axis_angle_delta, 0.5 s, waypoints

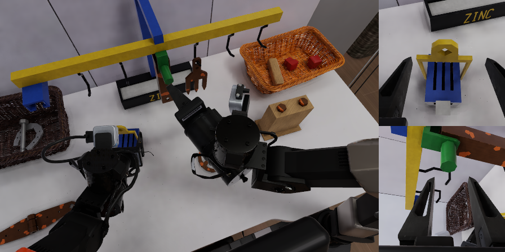R 349 -12 274, 97 24 -6, 1 -26 -96, 35. L 373 120 125, 87 -26 -43, -28 -96 1, 80. Camera 89 50 655, 43 -16 -89, -34 -94 0

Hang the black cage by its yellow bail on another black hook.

right position: 0.0 0.0 0.0; gripper: 3.6
left position: 0.5 0.0 -0.5; rotation: 0.07 1.00 -0.04 0.1; gripper: 8.1
